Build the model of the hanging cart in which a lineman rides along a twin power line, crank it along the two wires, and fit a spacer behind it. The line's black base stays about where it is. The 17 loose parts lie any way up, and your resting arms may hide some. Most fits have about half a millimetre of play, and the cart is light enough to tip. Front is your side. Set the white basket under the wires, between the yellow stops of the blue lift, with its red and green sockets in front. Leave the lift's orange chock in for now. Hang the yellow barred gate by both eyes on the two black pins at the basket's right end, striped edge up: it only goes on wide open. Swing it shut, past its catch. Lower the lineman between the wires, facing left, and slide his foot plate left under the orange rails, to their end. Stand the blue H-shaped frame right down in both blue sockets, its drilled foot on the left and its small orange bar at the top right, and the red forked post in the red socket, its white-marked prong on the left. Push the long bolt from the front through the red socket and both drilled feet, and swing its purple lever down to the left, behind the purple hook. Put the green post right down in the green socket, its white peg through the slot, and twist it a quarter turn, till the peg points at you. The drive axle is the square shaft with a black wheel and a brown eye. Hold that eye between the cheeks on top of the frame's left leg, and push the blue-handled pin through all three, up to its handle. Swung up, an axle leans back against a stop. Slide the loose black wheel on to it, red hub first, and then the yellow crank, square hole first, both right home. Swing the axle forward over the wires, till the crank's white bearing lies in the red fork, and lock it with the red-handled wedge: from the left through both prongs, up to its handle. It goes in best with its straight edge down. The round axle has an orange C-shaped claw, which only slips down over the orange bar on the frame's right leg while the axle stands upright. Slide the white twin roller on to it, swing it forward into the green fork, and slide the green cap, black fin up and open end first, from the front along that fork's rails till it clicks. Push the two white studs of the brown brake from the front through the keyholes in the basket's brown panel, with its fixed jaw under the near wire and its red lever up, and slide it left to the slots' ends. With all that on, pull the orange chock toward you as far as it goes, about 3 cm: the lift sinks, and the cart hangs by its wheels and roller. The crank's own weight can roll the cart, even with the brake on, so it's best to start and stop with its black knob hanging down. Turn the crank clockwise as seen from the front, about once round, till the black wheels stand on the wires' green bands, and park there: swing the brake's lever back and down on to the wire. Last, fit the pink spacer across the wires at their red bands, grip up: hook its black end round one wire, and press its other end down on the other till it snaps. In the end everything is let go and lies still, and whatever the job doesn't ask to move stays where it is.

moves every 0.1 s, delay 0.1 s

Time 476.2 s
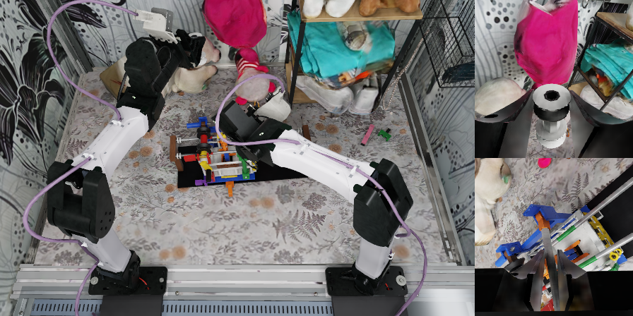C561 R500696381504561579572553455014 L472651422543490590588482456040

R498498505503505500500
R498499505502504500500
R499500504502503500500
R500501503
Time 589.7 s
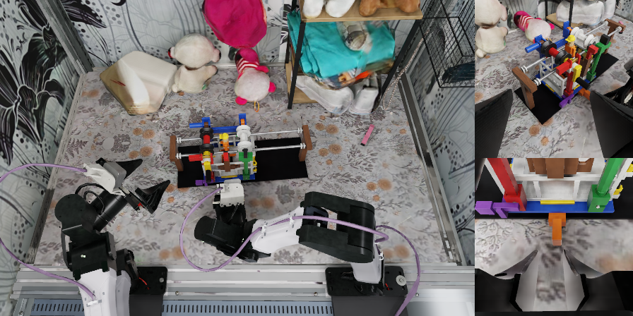C561 R489734346488534593599504511028 L447684345562499578578500438089

R506500505501504498500
R507499505501504497500
R508498505502504497500
R508498505502503496500
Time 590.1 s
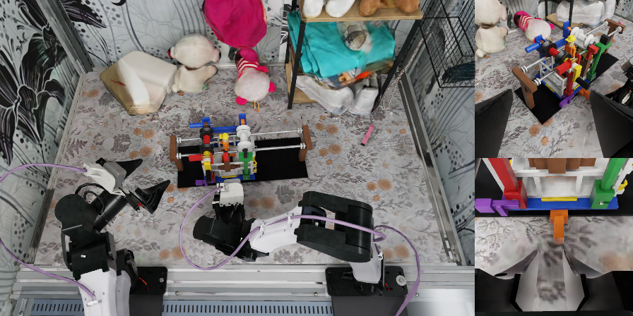C561 R488735346488536593599505511028 L447684345562499578578500438089

R508498505502503496500
R508498505502503497500
R507498504502503497500
R505497503502502498500
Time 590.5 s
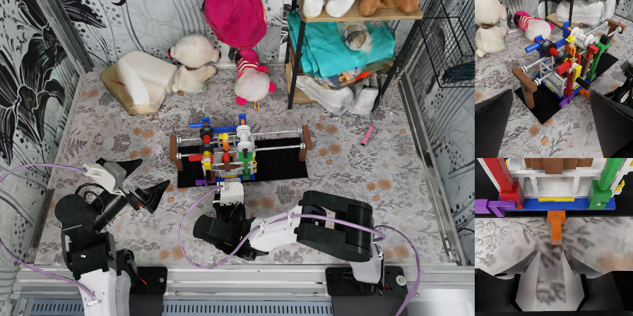C561 R489735347490536593599503509028 L447684345562499578578500438089

R503497502502502499500
R502498501
R501498501
hold
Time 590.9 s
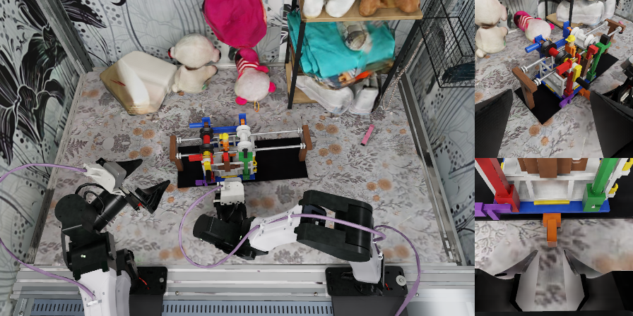C561 R490734348492535593600502508028 L447684345562499578578500438089

hold
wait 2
R497501505
R495501510500499501500
R495504517
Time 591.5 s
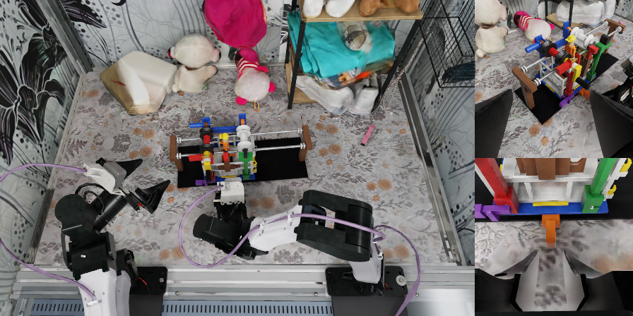C561 R491734348493534594600501507028 L447684345562499578578500438089

R495506520
R495507516499498500500
R494507510498497500500
R493504504498496500500
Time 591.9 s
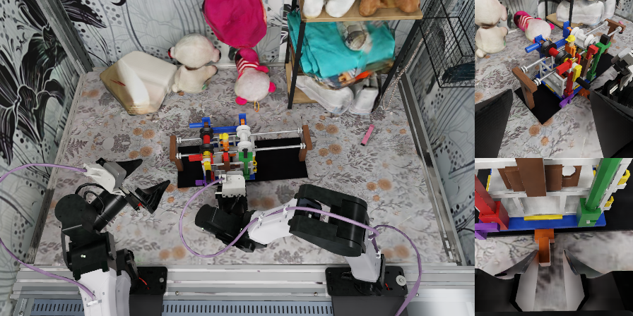C561 R492736355496533594600500504028 L447684345562499578578500438089

R493502501498496501500
R493502500498496501500
R493502499498496501500
R493502499498496501472
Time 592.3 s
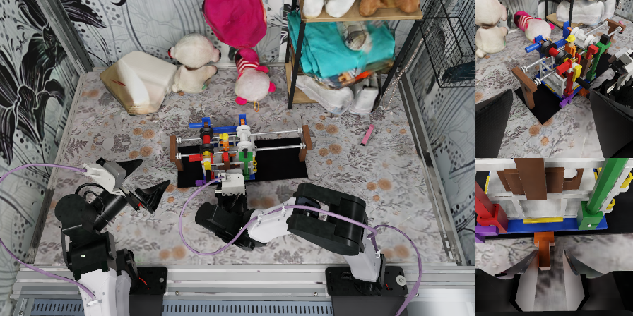C561 R492736355496533594600500504028 L447684345562499578578500438089

R493502498498496501472
R497502499499498500482
R501502499499499499488
R501502499499499500488
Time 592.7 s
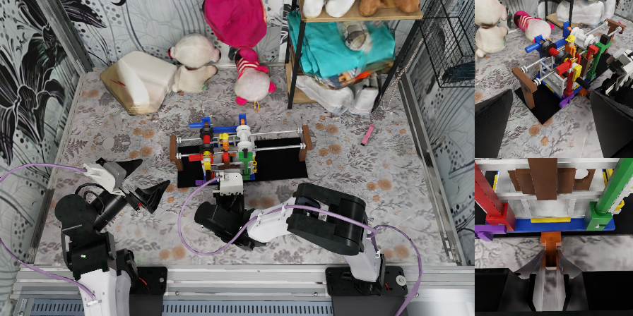C561 R490736355493534594600501507012 L447684345562499578578500438089

R501502499499500500488
R501502499
R501502499
R501502499
R501502499
R501502499
R501502499
R501502499
R501502499
R501502499
R501502499
R501502499
R501502499
R501502499
R501502496
R501502493
R502502489
R502501485
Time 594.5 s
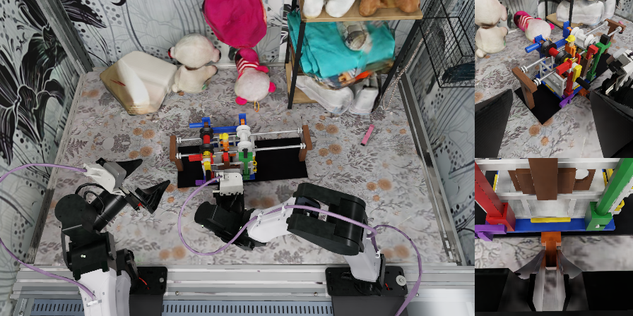C561 R490736355493534594600501507012 L447684345562499578578500438089

R503501482
R504501479
R503500478
R503500478
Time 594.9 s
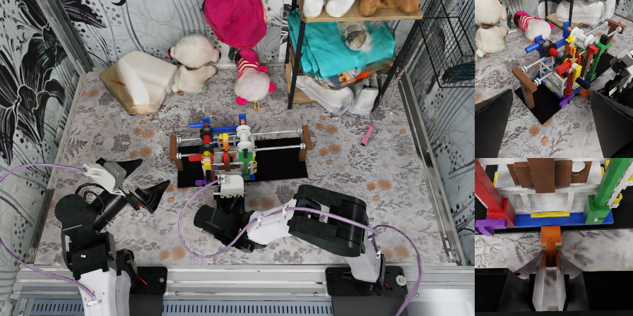C561 R490736353494535594600503506012 L447684345562499578578500438089

R503500482
R502500485501499499490
R501500488
R501500491
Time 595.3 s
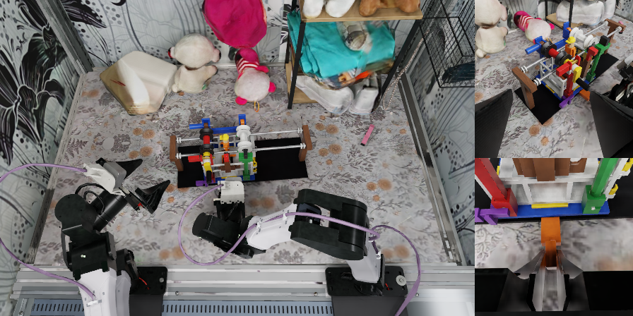C561 R490736349494535594600502505012 L447684345562499578578500438089

R501500493
R501500493
R501500493
R501500493
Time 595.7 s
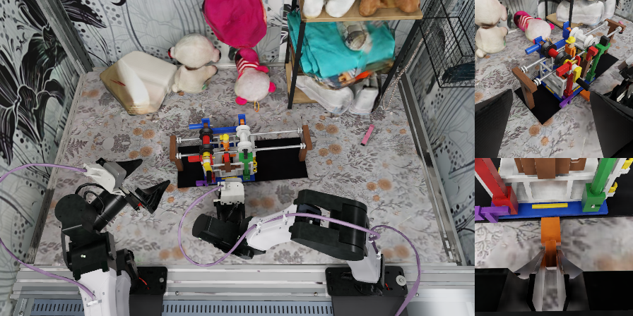C561 R490736349494535594600502505012 L447684345562499578578500438089

R501500494
R501500496
R501500498
hold
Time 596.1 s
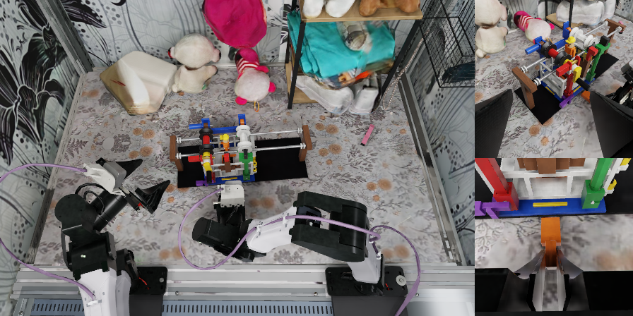C561 R490736347494534594600502506012 L447684345562499578578500438089

hold
hold
R501500499
R501500498
R501500497
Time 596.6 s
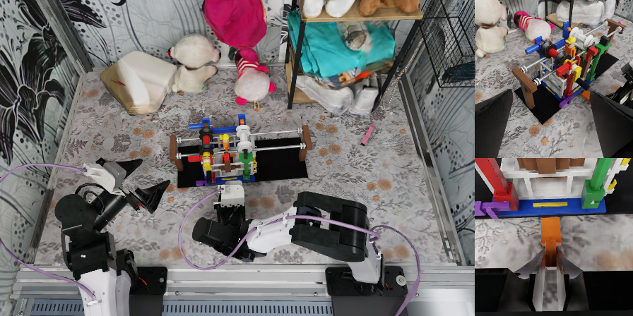C561 R490736347494534594600502506012 L447684345562499578578500438089

R501500497
R501500497
R501500497
R501500497
R501500497
R501500497
R501500497
R501500497
R501500497
R501500497
R501500497
R501500497
R500500497
R500500497
R501500497500499499517
R500500497500499499517
R501500497500499499515
R496492503
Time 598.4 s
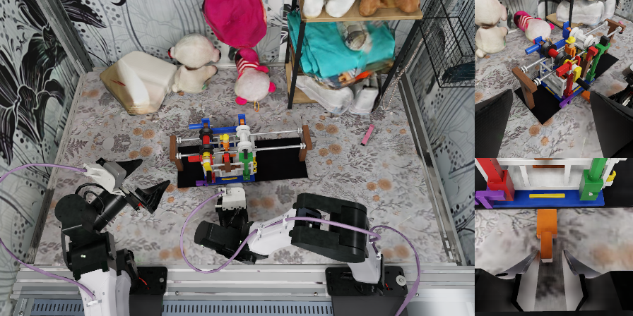C561 R492739345493536593600499508027 L447684345562499578578500438089

R495489507502502503500
R494489506502502503500
R494489506502501503500
R496489505502502502500 L501502497498503505500
R500490503502502501500 L503504493496507509500
